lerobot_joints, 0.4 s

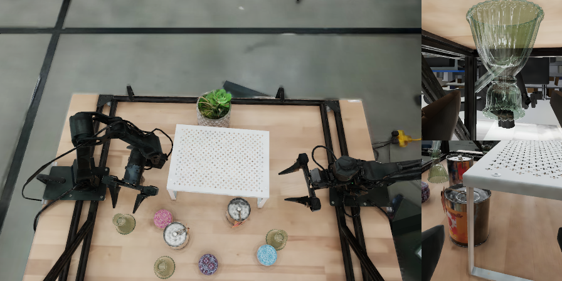R joints 5 11 0 -1 -3 -3, -29 -217 134, -14 97 -22, 99 15 4, 80. L joints 19 111 42 -77 53 -28, -95 307 76, -91 22 -34, -23 -97 -1, 65. Camera -305 20 1041, 43 1 -90, 2 -100 0
{"right_j1.pos": 4.9, "right_j2.pos": 11.2, "right_j3.pos": 0.1, "right_j4.pos": -1.0, "right_j5.pos": -3.2, "right_j6.pos": -2.9, "right_grip.pos": 100, "left_j1.pos": 19.4, "left_j2.pos": 111.0, "left_j3.pos": 41.7, "left_j4.pos": -77.0, "left_j5.pos": 52.5, "left_j6.pos": -28.5, "left_grip.pos": 81}

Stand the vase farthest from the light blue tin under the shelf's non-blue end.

{"right_j1.pos": 4.9, "right_j2.pos": 11.2, "right_j3.pos": 0.1, "right_j4.pos": -1.0, "right_j5.pos": -3.2, "right_j6.pos": -2.9, "right_grip.pos": 100, "left_j1.pos": 9.5, "left_j2.pos": 108.5, "left_j3.pos": 35.5, "left_j4.pos": -63.7, "left_j5.pos": 60.3, "left_j6.pos": -39.9, "left_grip.pos": 80}
